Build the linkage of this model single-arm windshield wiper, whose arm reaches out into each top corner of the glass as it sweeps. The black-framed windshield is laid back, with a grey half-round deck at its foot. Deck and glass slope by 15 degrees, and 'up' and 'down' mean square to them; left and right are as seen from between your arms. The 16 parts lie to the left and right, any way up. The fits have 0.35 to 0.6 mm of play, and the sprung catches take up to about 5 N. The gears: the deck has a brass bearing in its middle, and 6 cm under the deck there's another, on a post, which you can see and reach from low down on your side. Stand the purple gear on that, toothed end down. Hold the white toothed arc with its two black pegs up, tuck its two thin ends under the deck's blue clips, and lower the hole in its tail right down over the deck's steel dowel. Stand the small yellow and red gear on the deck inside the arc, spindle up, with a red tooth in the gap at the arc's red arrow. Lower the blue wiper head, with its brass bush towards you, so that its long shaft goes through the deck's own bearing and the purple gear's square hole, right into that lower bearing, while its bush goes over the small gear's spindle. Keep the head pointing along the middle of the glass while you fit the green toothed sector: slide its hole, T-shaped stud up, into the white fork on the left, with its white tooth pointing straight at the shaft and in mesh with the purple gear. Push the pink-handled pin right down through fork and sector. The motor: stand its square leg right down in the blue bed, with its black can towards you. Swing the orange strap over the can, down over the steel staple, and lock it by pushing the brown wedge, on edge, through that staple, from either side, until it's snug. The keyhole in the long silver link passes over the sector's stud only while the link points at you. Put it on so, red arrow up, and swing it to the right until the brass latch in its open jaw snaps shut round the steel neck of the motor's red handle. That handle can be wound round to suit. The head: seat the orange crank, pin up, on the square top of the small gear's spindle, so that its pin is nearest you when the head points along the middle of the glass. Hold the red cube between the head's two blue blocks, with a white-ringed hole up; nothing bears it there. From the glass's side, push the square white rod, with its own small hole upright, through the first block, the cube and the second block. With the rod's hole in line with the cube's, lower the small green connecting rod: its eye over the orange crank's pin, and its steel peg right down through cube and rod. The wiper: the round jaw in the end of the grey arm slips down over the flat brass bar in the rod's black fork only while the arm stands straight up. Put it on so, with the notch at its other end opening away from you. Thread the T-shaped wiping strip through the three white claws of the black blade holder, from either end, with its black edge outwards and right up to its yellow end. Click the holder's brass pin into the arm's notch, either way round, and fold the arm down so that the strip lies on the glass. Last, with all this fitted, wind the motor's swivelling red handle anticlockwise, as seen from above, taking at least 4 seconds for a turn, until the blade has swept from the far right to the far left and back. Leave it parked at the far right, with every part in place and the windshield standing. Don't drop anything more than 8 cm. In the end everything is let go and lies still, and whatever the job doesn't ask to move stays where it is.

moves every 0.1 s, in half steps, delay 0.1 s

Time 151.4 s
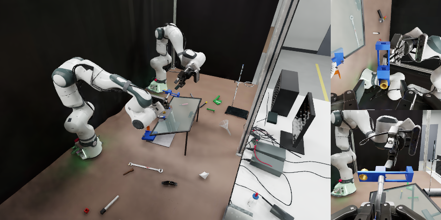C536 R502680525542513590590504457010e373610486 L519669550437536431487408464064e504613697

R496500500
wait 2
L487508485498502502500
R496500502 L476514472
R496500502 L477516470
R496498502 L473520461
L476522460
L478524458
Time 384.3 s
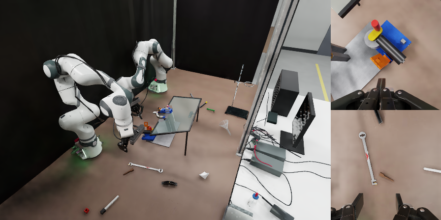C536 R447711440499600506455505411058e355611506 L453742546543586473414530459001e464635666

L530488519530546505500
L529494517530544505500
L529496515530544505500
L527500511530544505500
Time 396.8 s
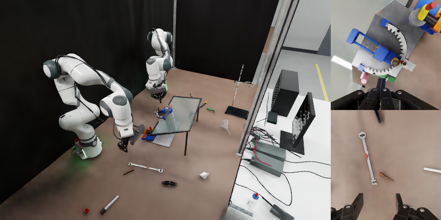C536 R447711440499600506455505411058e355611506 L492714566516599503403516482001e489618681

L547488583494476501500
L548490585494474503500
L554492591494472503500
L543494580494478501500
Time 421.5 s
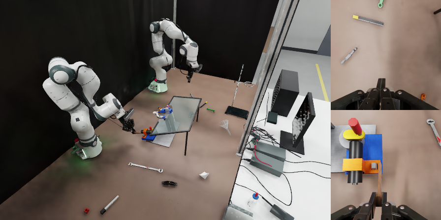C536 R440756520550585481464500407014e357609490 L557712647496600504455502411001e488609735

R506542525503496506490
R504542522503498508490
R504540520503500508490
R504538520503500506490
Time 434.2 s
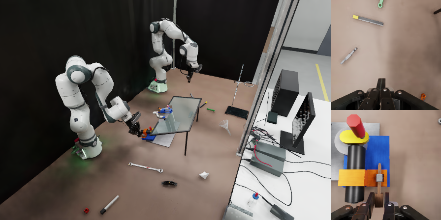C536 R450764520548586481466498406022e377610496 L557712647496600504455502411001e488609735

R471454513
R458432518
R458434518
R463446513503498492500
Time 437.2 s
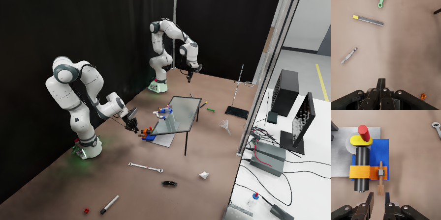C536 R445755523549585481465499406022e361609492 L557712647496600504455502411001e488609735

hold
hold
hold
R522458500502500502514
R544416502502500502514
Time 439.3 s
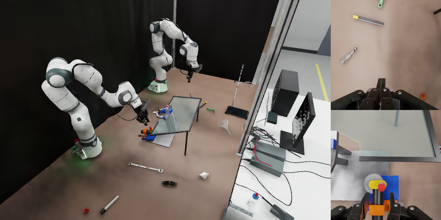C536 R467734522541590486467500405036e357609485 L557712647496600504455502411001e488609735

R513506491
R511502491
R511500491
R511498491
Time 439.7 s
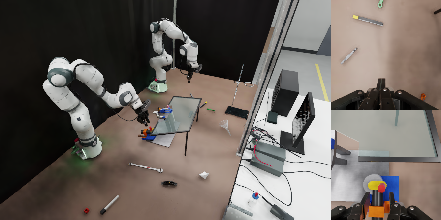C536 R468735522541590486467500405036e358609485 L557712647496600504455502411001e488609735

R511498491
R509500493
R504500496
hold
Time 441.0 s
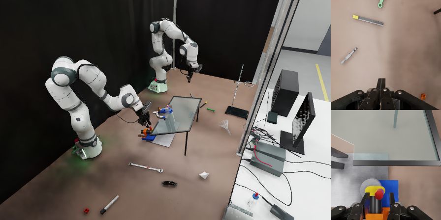C536 R471739520543589485466501406036e363609488 L557712647496600504455502411001e488609735

R510522501
R510518501
R510518499
R510516499
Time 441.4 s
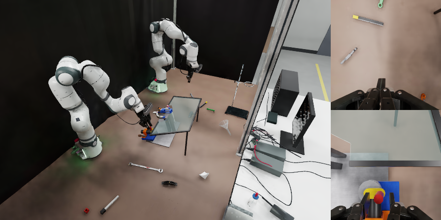C536 R472742520543589485466500406036e368609489 L557712647496600504455502411001e488609735

R508512501
R504506502
hold
hold
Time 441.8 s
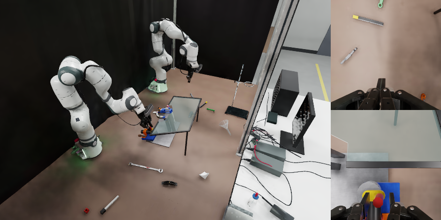C536 R473744519543589485466500406036e371609490 L557712647496600504455502411001e488609735

hold
hold
R500498502500500500464
R500498500500500500464
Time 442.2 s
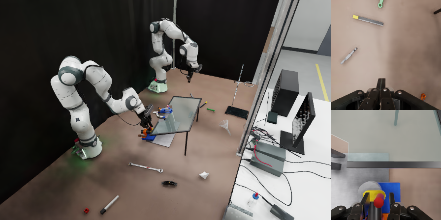C536 R473744520543589485466500406036e371609490 L557712647496600504455502411001e488609735

R500498498500500500465
R500498498500500500480
R498498500500500500484
R498498500500500500484
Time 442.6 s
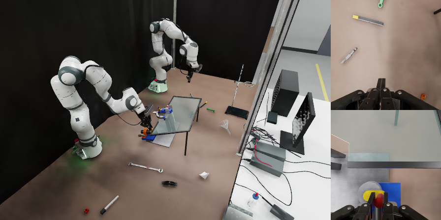C536 R473744520543589485466500406017e371609491 L557712647496600504455502411001e488609735

R498498500500500500484
R498498500
R498498500
R498498500
R498498500
R498498500
R498498500
R498498500
R498498500
R490500495
R483502490
R477504492
R469506493
R464506497
R460508498
R462508500
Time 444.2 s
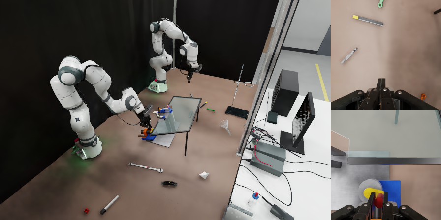C536 R472745521543589486467501406017e370609490 L557712647496600504455502411001e488609735

R464508503
R465508505
R467508509
R469508511
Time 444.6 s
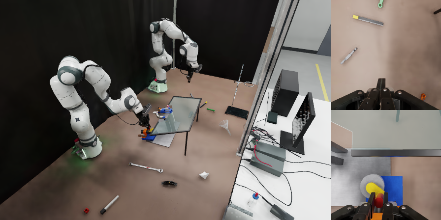C536 R469745523543589486467501406017e369609491 L557712647496600504455502411001e488609735

R470508515
R474508518
R476508522
R477508528
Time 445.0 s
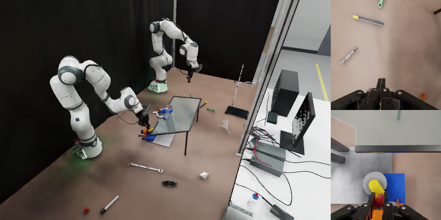C536 R469745524543589486466502406017e369609491 L557712647496600504455502411001e488609735

R479508532
R479508528
R483508531
R485508533
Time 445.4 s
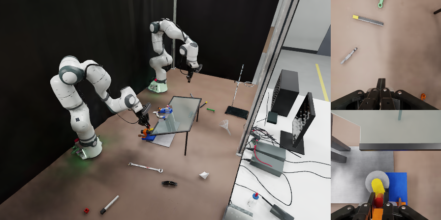C536 R468746526543589485466501406017e370609492 L557712647496600504455502411001e488609735

R485508535
R489506537
R492506539
R492506539
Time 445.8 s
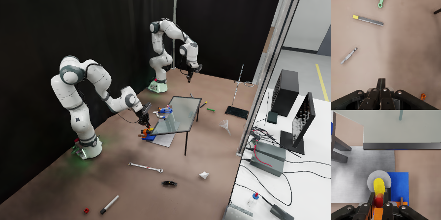C536 R469746527543589485466500406017e370609492 L557712647496600504455502411001e488609735

R493506535
R491506533
R491506529
R489506529
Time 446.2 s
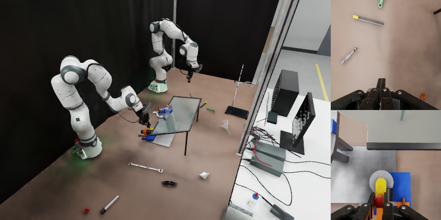C536 R469746528544589485467500406017e371609493 L557712647496600504455502411001e488609735

R489506529
R489506529
R489506529
R489506529
R492504523
R494504518
R497504514
R497502510
R500500504
R502500500
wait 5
R502500500500498502518
R502500500500498502518
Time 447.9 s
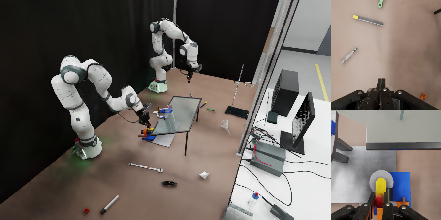C536 R469746528543589485466501406017e371609493 L557712647496600504455502411001e488609735

R502500500498498500518
R500500502498500500510
R498502504
R498502502
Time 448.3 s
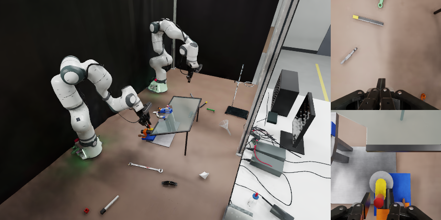C536 R470745528543589485466501406035e371609492 L557712647496600504455502411001e488609735

hold
hold
hold
hold
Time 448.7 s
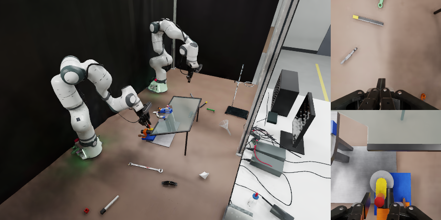C536 R469745528543589485467500406035e371609492 L557712647496600504455502411001e488609735

hold
R491486505
R485470509
R471442511
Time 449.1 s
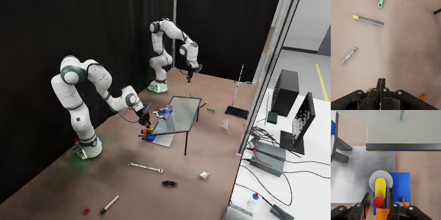C536 R469745528542589484466500406035e370609492 L557712647496600504455502411001e488609735

R461414512
R463424505
R468446497
R475474490
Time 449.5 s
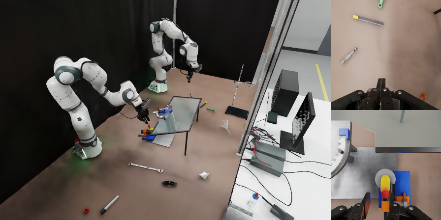C536 R467737532542589484465499406035e363609489 L557712647496600504455502411001e488609735

R481492486
R485500489
R489500491
R493496493
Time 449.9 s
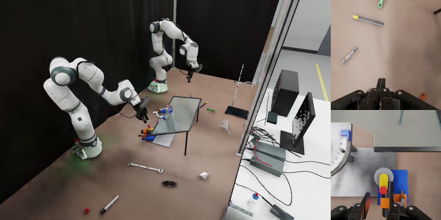C536 R465735531543589484466499406035e359609487 L557712647496600504455502411001e488609735

R497494494
R498492496
R500494496
R500498496
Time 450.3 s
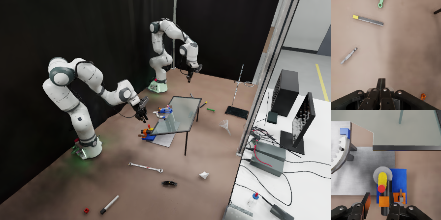C536 R464735530543589484466499406035e358609487 L557712647496600504455502411001e488609735

hold
hold
R504502502
R504502502
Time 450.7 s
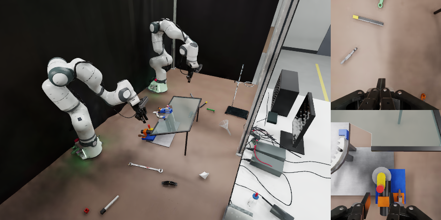C536 R464734530543589484466500406035e357609486 L557712647496600504455502411001e488609735

R504502502
R504502504
R504502504
R502502502
R502502502
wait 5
R521478470502498502528
R540454437502498504528
R550440418501498506527
R548430412504500504516
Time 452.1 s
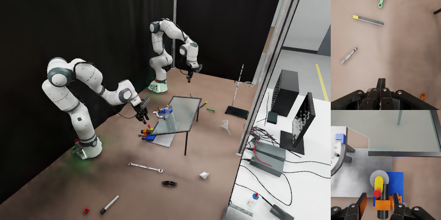C536 R467732526541590485467499405053e356609485 L557712647496600504455502411001e488609735

R536432415502500504500
R522442418501500508500
R514450415503498510500
R512456415503498512500
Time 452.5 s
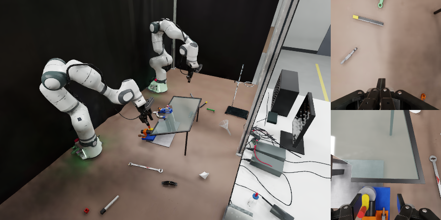C536 R474724512538591487468500405062e354610480 L557712647496600504455502411001e488609735

R506464412505496514500
R502472414505496514500
R498476415505496516500
R492486417506496517500
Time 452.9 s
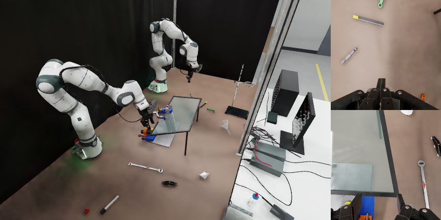C536 R477720497533594489470499405062e351611475 L557712647496600504455502411001e488609735

R487492419506496519500
R487496420506496519500
R483506424506494521500
R483516428508494521500
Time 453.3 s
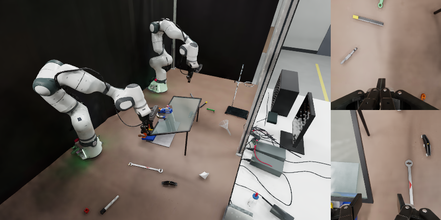C536 R477720482525596492472499404062e351612472 L557712647496600504455502411001e488609735

R482526430508494521500
R484542434506496517500
R488556439503498514500
R489566445501500512500
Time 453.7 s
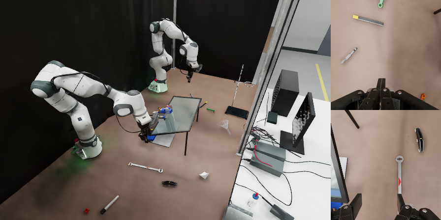C536 R473724469518598496475501403062e352612469 L557712647496600504455502411001e488609735

R494576455499500508500
R495586463
R493594469
R492600475
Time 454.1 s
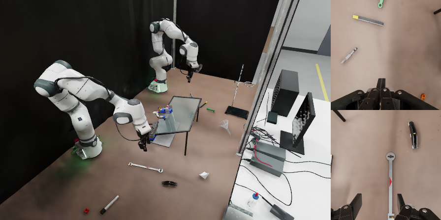C536 R472734460515599497475500403062e359611471 L557712647496600504455502411001e488609735

R492602479
R494600481
R497594484
R501584488
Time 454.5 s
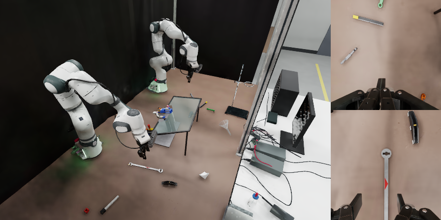C536 R470748456515599498475502403062e371611475 L557712647496600504455502411001e488609735

R505572488494498503500
R505558492494498503500
R507548493494498503500
R510536499496500504500
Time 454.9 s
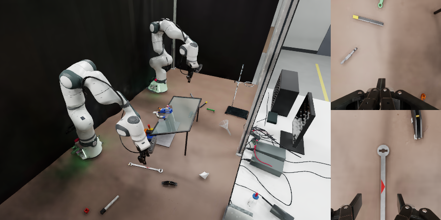C536 R470759455515599498475502403062e385612485 L557712647496600504455502411001e488609735

R512528499
R510524499
R510520499
R510520499
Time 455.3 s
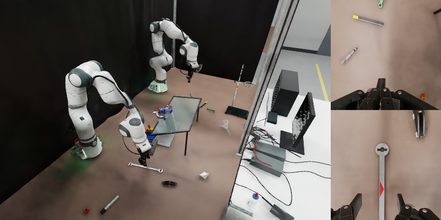C536 R470763454514599497475500403062e392614491 L557712647496600504455502411001e488609735

R510520501
R510518501
R508512501
R508508503
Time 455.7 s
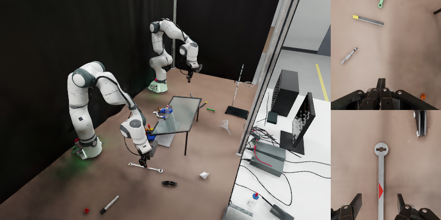C536 R471766454514599497475500403062e395616492 L557712647496600504455502411001e488609735

R508504503
R508502505
R508500505
R506502505
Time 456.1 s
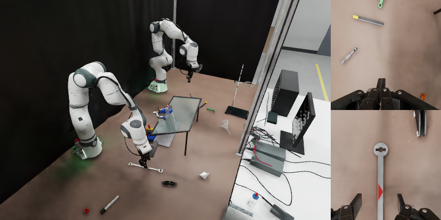C536 R471766454513599496475500403062e396616492 L557712647496600504455502411001e488609735

R504502502
hold
hold
hold
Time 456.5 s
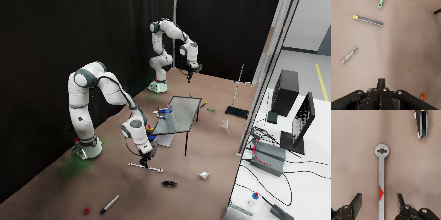C536 R472767454514599496475500403062e396616493 L557712647496600504455502411001e488609735

hold
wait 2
R500516502
R502530500
R502532496
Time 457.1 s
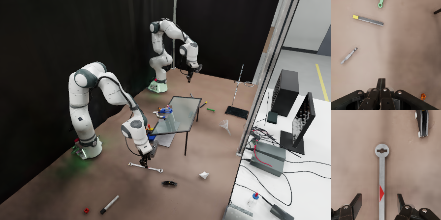C536 R472767455514599497475501403062e397617493 L557712647496600504455502411001e488609735

R505536490
R507534489
R507530489
R505522490
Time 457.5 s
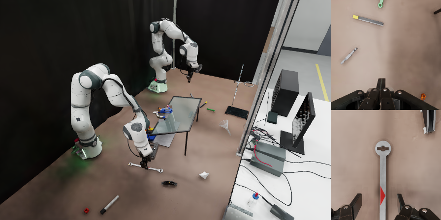C536 R472772455513599499475502403062e402619493 L557712647496600504455502411001e488609735

R505518490
R505516490
R505512490
R505514490
